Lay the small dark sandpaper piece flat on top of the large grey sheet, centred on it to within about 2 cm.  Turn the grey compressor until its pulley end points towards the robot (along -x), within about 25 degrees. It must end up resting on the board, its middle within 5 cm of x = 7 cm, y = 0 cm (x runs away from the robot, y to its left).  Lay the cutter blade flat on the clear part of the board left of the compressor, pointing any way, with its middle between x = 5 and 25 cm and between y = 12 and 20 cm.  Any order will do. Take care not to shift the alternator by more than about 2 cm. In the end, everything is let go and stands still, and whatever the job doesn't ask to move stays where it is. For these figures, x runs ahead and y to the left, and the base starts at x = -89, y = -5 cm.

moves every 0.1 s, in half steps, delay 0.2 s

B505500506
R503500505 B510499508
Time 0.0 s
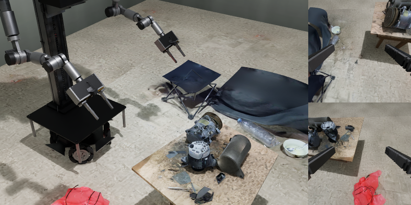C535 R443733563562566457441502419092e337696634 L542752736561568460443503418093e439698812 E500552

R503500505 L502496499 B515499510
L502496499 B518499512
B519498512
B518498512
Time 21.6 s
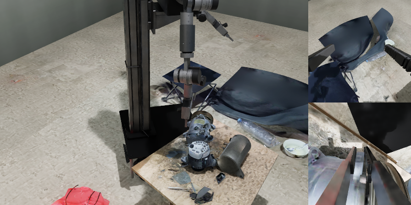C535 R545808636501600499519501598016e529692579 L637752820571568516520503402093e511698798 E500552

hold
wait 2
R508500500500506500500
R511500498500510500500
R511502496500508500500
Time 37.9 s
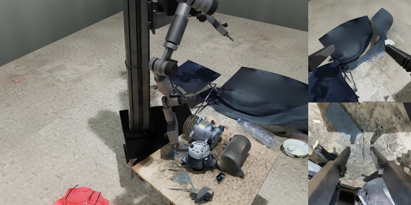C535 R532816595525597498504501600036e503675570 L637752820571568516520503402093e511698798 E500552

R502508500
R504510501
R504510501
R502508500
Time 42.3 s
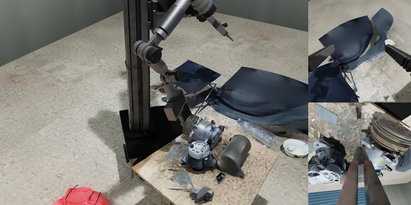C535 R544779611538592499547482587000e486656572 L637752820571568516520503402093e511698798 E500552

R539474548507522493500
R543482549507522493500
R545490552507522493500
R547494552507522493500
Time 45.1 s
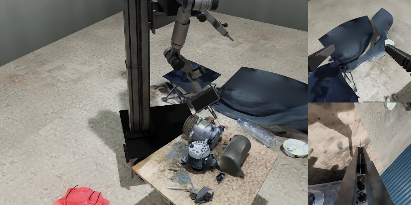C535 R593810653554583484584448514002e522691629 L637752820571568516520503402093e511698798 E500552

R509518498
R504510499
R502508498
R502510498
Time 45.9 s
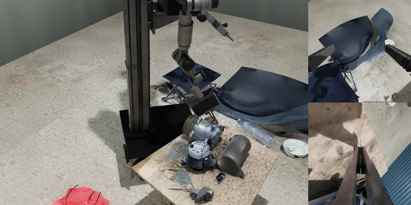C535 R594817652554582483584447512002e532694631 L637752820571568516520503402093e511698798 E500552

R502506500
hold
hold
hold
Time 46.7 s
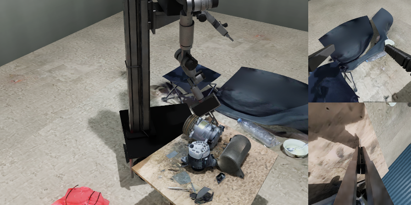C535 R594818651554582482584447511009e535694632 L637752820571568516520503402093e511698798 E500552

hold
R496494501
R492490500
R486484497
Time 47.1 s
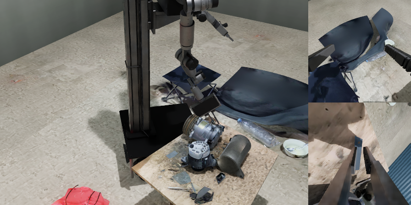C535 R594817652554582483584447511012e533694631 L637752820571568516520503402093e511698798 E500552

R485478495
R490464498
R492454498
R494474497
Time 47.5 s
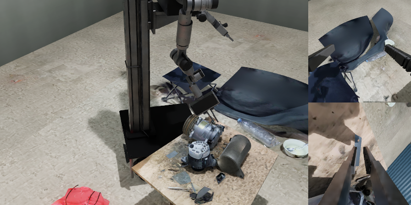C535 R592812652554582483584447512012e527693629 L637752820571568516520503402093e511698798 E500552

R496494497
hold
hold
hold
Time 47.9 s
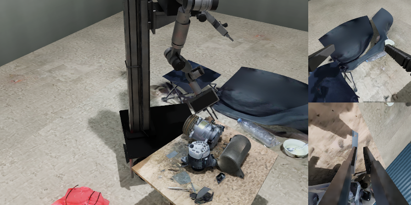C535 R591809651554582482584447511012e520691628 L637752820571568516520503402093e511698798 E500552

R495472503504506503534
R491446504507514505533
R480426500509522508523
R470412498512526511510
R456418483514526511500
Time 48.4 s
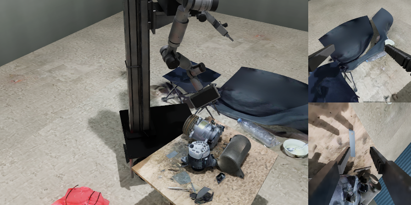C535 R590798652550585481586450502045e512686629 L637752820571568516520503402093e511698798 E500552

R443430467510526510500e431454487
R432438454510524510500e434454475
R429444447510522510500
R441458448509520508500
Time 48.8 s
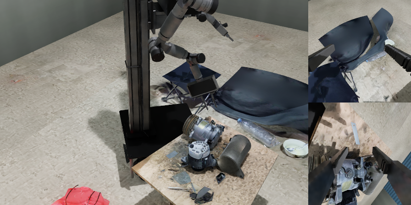C535 R580782646540590481588457481045e497676629 L637752820571568516520503402093e511698798 E500552

R446474455507516507500
R449478457507516505500
R452486456507516505500
R450494454507516507500
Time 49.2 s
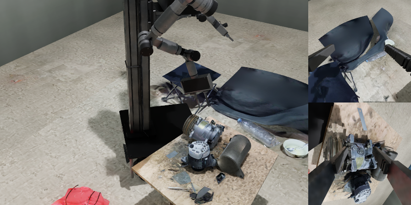C535 R567775636532593481587463466045e487667624 L637752820571568516520503402093e511698798 E500552

R450496452507516507500
R450500452507514505500e479480449
R451504450507514505500e482482446
R451504448507516507500
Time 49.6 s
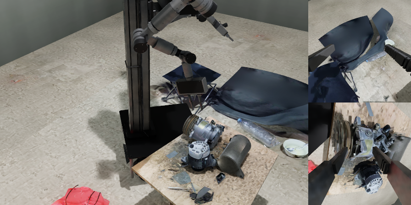C535 R557774626525595483584470454045e482662617 L637752820571568516520503402093e511698798 E500552

R473502472503510505500
R473508472504508503500
R459514459507512505500
R455516450507514505500
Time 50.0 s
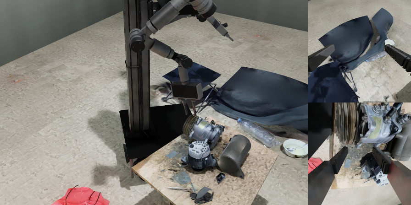C535 R548776617520597486579475444045e479658607 L637752820571568516520503402093e511698798 E500552

R456524455505516505500
R456530455505514507500
R458530455507514505500
R476516475504508503500
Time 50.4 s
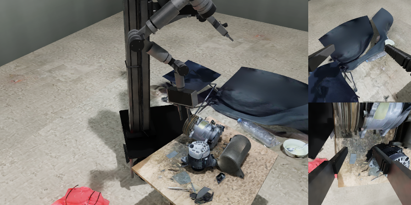C535 R538781607514598489573482435045e478656599 L637752820571568516520503402093e511698798 E500552

R476520475503508505500
R466532465507512505500
R460536455507514505500
R478518475504508503500
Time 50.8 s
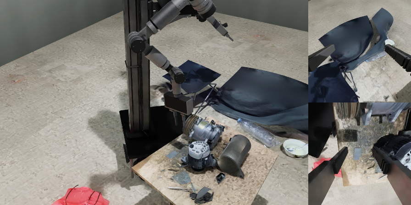C535 R531787600509599492569488428045e479656592 L637752820571568516520503402093e511698798 E500552

R478524477504508503500
R471540470505514505500
R468546463505516505500
R472550468507516505500
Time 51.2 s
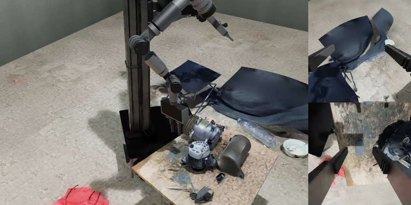C535 R525793594506600494563492423045e482658585 L637752820571568516520503402093e511698798 E500552

R476552469507514505500
R477548471505512505500
R487530483504508503500
R496528491
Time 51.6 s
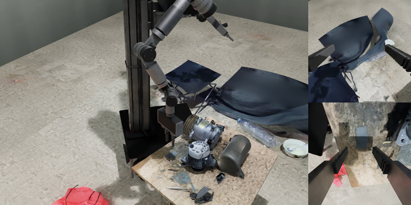C535 R519804588501600498554498416045e488662578 L637752820571568516520503402093e511698798 E500552

R497532493502502500500
R501530496
R501524496
R500518498
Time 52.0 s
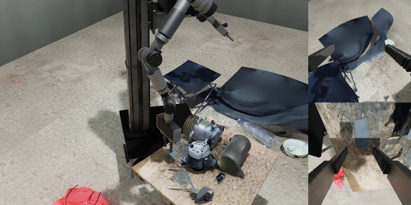C535 R518810586501600500552500415045e492666576 L637752820571568516520503402093e511698798 E500552

R500514500500502500500
R498510500
R498510498
R500510498
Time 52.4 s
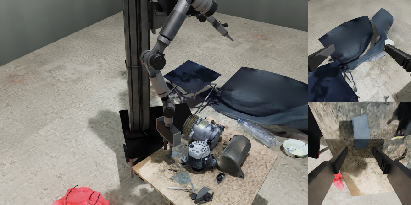C535 R518814586501600500552500414045e495669575 L637752820571568516520503402093e511698798 E500552

R502508500
R500508500
R500506500
hold
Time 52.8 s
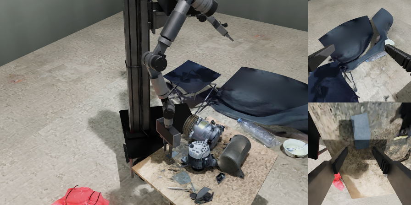C535 R518816586501600500551500414045e496670575 L637752820571568516520503402093e511698798 E500552

hold
hold
hold
R501500506500498500537
R501500515500496502537
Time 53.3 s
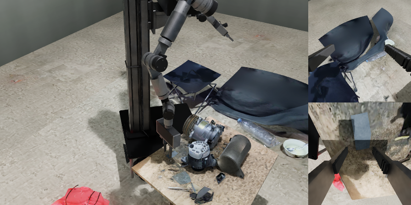C535 R518816586501600500552500414051e496671576 L637752820571568516520503402093e511698798 E500552

R506502520500496500527
R508504520500496500513
R505504515
R506504509500496500500
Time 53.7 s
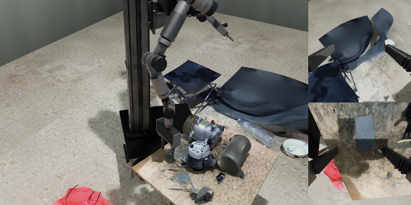C535 R518817589500600499554499416083e496672578 L637752820571568516520503402093e511698798 E500552

R509504508
R509504506
R505502507500498500500
R505502505
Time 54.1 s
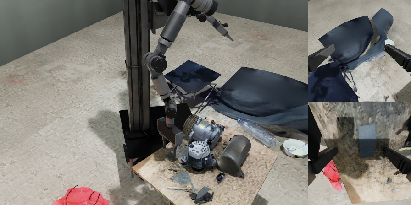C535 R521818591501600500556499417083e497674580 L637752820571568516520503402093e511698798 E500552

R507504505500498500500
R506502503
hold
hold
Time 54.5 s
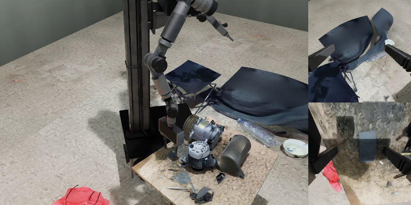C535 R522818592501600500557499418083e497674580 L637752820571568516520503402093e511698798 E500552

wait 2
R498504500
R498508500
R496508501
R498506502
R500506500
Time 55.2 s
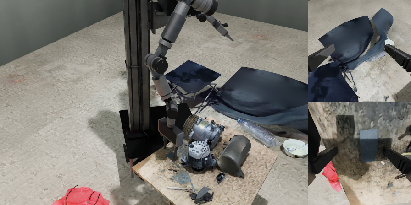C535 R521820592500600499557499418083e498675581 L637752820571568516520503402093e511698798 E500552

R502506500
hold
R500502500
hold
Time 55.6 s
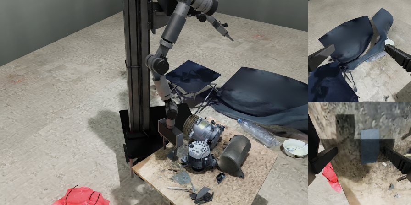C535 R521821592500600499557499418083e499676581 L637752820571568516520503402093e511698798 E500552

hold
hold
hold
hold
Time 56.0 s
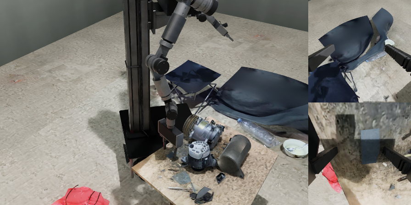C535 R521821592500600500557500418083e499676581 L637752820571568516520503402093e511698798 E500552

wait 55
R500500500500500500495
R500500500500500500495
R500500500500500500493
R500500500500500500493
R500500500500500500493
R500500498500500500493
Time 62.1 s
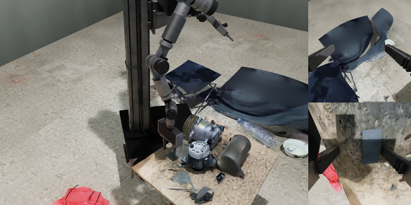C535 R520821593500600500557500418073e499676581 L637752820571568516520503402093e511698798 E500552

R500498498500500500493
R502496498500500500493
R500498500500500500493
R500500500500500500493
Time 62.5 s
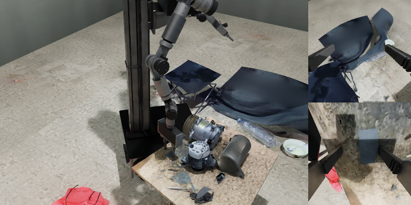C535 R521821592500600500557500418062e499676581 L637752820571568516520503402093e511698798 E500552

R500500500500500500493
R502498500500500500493
R500498500500500500493
R500500500500500500493
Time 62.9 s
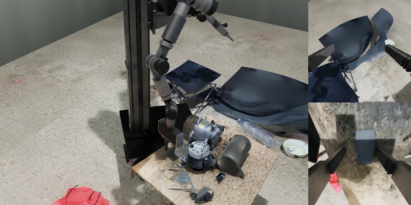C535 R521821592500600500557500418051e499676581 L637752820571568516520503402093e511698798 E500552

R500500500500500500493
R500500498500500500493
R500498498500500500493
R500498500500500500493
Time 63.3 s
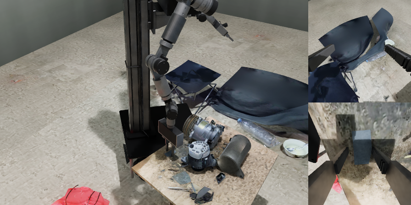C535 R521821592500600500557500418038e499676581 L637752820571568516520503402093e511698798 E500552

R500500500500502500493
R500500500500502500493
R500500500500500500493
R500500500500500500495
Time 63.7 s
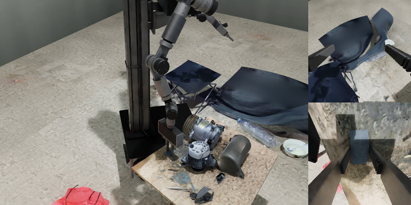C535 R521821592500600500557500418032e499676581 L637752820571568516520503402093e511698798 E500552

R500498500500500500495
R498490498500500500506
R494482497
R487480471500500502500
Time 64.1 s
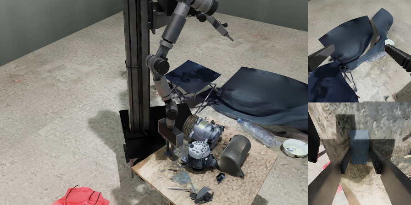C535 R521820592500600500557500418032e498675579 L637752820571568516520503402093e511698798 E500552

R482482444497498506500
R483486431496498509500
R485490432498498510500
R488492445499498506500
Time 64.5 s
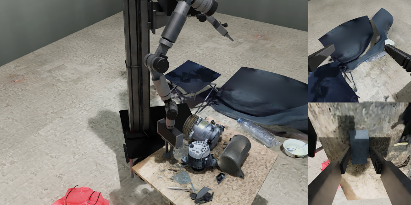C535 R517816581495600499558502418032e499672573 L637752820571568516520503402093e511698798 E500552

R490492445499500506500
R490492435498500508500
R494494448499500506500
R508494447499498504500
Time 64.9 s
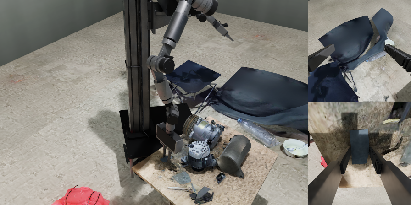C535 R515815570491600498558504419032e502669565 L637752820571568516520503402093e511698798 E500552

R516494438
R515496456500498500500
R528500463505498495500
R540500453508498491500
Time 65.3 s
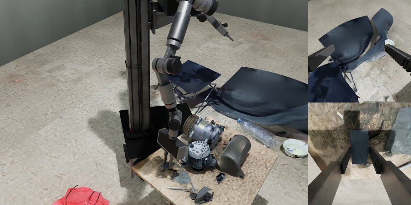C535 R517814559489599499560506420032e508668557 L637752820571568516520503402093e511698798 E500552

R537498454505502493500
R532500470505502495500
R534502472505500495500
R531500476505502495500
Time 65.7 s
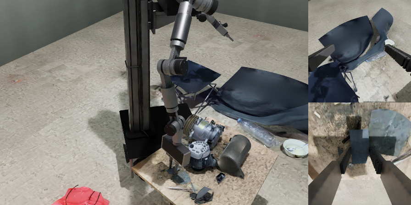C535 R524814552494600503562506422032e512668554 L637752820571568516520503402093e511698798 E500552

R524500480
R517500485502500498500
R514502489
R514504492
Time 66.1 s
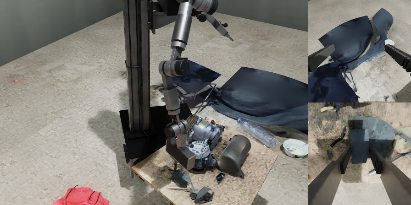C535 R530815547496600506562507422032e514670555 L637752820571568516520503402093e511698798 E500552

R512504492
R507504493
R507504495
R507504495
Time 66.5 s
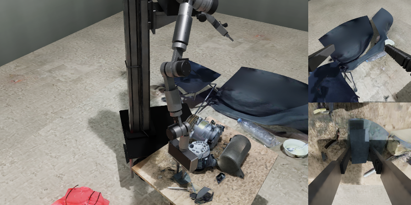C535 R532815545496600506562507422032e515671555 L637752820571568516520503402093e511698798 E500552

R507504495
R507502497
R504500499
hold
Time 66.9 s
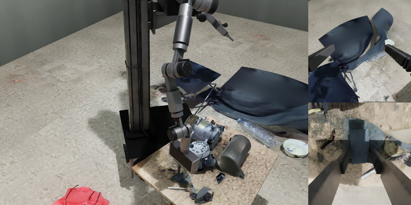C535 R533816545496600506562507422032e516672555 L637752820571568516520503402093e511698798 E500552

hold
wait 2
R500500500500500498514
R500500500500500498514
R500498500500500500508
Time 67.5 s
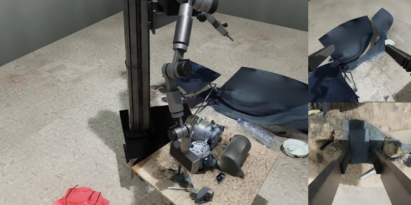C535 R534816544497600506562507422038e517672556 L637752820571568516520503402093e511698798 E500552

hold
hold
hold
hold
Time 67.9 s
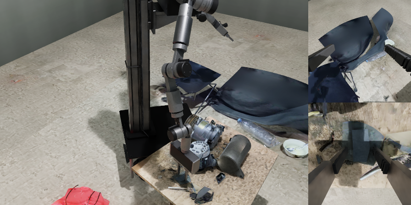C535 R534816545497600506562507422045e516671555 L637752820571568516520503402093e511698798 E500552

hold
R498486498
R496474497
R483450495
R465428491
R449416490
R445410489
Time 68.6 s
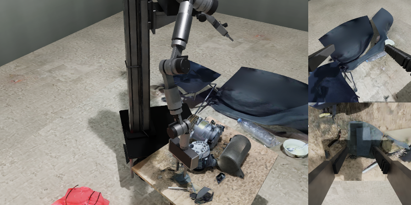C535 R529804544497600507562507422045e511660549 L637752820571568516520503402093e511698798 E500552

R465450493
R486486497
hold
hold
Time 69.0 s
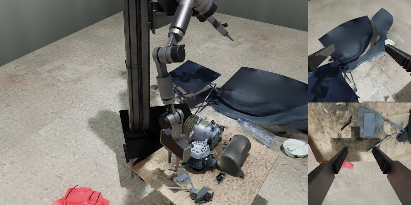C535 R522795542496600506562507422045e507649544 L638752820571568516520503402093e511698798 E500552

hold
hold
hold
hold
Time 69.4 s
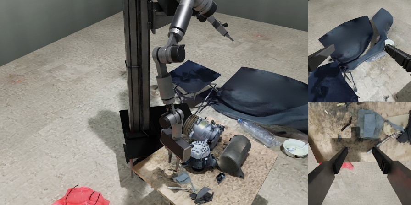C535 R522795543496600506562507422045e507649544 L638752820571568516520503402093e511698798 E500552

hold
hold
hold
hold
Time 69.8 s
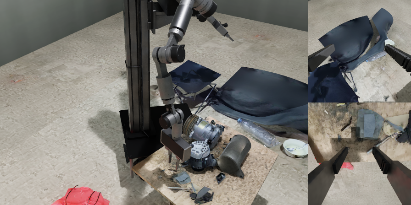C535 R522795542496600506562507422045e507649544 L638752820571568516520503402093e511698798 E500552

hold
hold
hold
hold
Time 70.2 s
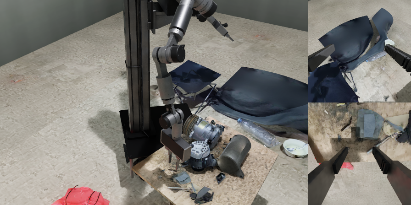C535 R522795542496600506562507422045e507649544 L638752820571568516520503402093e511698798 E500552

done
